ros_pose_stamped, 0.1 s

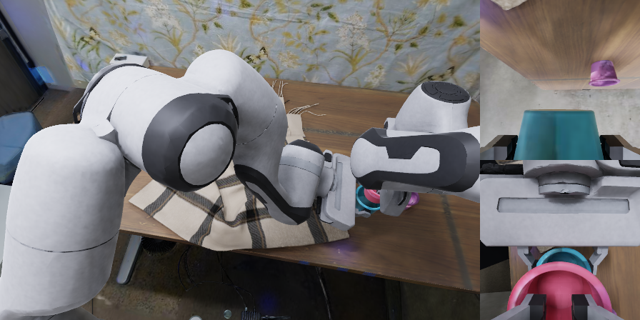R 425 -261 207, 2 -2 -100, 100 -8 2, 20. L 431 -250 128, -8 -96 -26, 100 -8 0, 65. Camera -6 -2 807, 60 10 -80, 17 -99 0
right_pose: {position: {x: 0.4247, y: -0.2605, z: 0.2070}, orientation: {x: 0.734, y: 0.679, z: 0.002, w: 0.013}}
right_gripper: {position: 0.0198}
left_pose: {position: {x: 0.4313, y: -0.2500, z: 0.1285}, orientation: {x: 0.583, y: 0.539, z: -0.447, w: 0.413}}
left_gripper: {position: 0.0650}

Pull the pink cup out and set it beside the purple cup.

right_pose: {position: {x: 0.4268, y: -0.2591, z: 0.2060}, orientation: {x: 0.735, y: 0.678, z: 0.002, w: 0.014}}
right_gripper: {position: 0.0512}
left_pose: {position: {x: 0.4312, y: -0.2500, z: 0.1285}, orientation: {x: 0.582, y: 0.539, z: -0.447, w: 0.413}}
left_gripper: {position: 0.0606}
